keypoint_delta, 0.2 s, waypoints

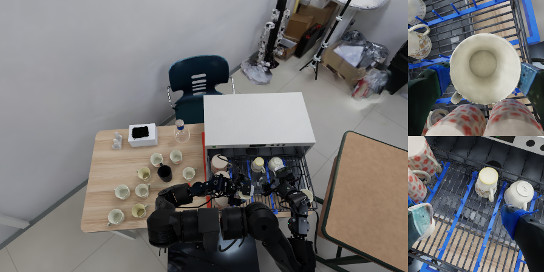R 261 979 356, -29 62 73, 93 -1 38, 70. L 164 1054 308, 67 75 4, -19 23 -95, 65. Camera 1263, -2 87 49, 100 2 0

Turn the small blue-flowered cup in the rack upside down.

R485517494478407541487412542 L449502524551445545546432449
